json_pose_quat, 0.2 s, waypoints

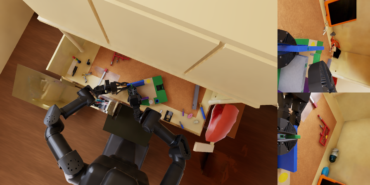R 535 145 137, 70 51 -50, 59 -81 1, 9. L 547 182 68, 54 -80 -26, -80 -58 15, 12. Camera 413 46 1126, 11 4 -99, 38 -93 0
{"right": {"position": [0.535, 0.145, 0.137], "rotation": [0.153, -0.822, -0.272, -0.477], "gripper": 0.009}, "left": {"position": [0.547, 0.182, 0.068], "rotation": [0.329, 0.728, -0.316, 0.512], "gripper": 0.012}}

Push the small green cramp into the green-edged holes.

{"right": {"position": [0.534, 0.145, 0.136], "rotation": [0.152, -0.822, -0.273, -0.477], "gripper": 0.000}, "left": {"position": [0.545, 0.181, 0.068], "rotation": [0.321, 0.723, -0.324, 0.519], "gripper": 0.000}}
